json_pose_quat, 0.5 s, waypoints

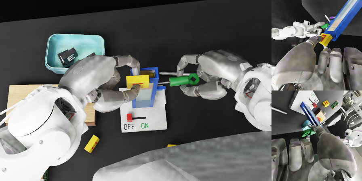R 414 -95 184, 5 61 -79, -100 8 0, 15, tips -42 -84 194, -42 -109 196, -24 -79 96, -4 -83 91, 16 -88 80. L 399 15 285, 0 -73 -69, 100 -2 2, 13, tips -40 83 193, -41 105 194, -25 76 99, -5 79 94, 14 82 84. Camera 191 54 871, 31 -5 -95, -17 -99 0
{"right": {"position": [0.414, -0.095, 0.184], "rotation": [0.238, -0.641, 0.696, 0.217], "gripper": 0.015, "thumb": [-0.042, -0.084, 0.194], "index": [-0.042, -0.109, 0.196], "middle": [-0.024, -0.079, 0.096], "ring": [-0.004, -0.083, 0.091], "little": [0.016, -0.088, 0.080]}, "left": {"position": [0.399, 0.015, 0.285], "rotation": [0.283, 0.659, 0.640, -0.278], "gripper": 0.013, "thumb": [-0.040, 0.083, 0.193], "index": [-0.041, 0.105, 0.194], "middle": [-0.025, 0.076, 0.099], "ring": [-0.005, 0.079, 0.094], "little": [0.014, 0.082, 0.084]}}

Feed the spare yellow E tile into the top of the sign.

{"right": {"position": [0.414, -0.096, 0.184], "rotation": [0.239, -0.641, 0.697, 0.217], "gripper": 0.010, "thumb": [-0.042, -0.083, 0.194]}, "left": {"position": [0.422, -0.002, 0.299], "rotation": [0.278, 0.674, 0.621, -0.287], "gripper": 0.009}}
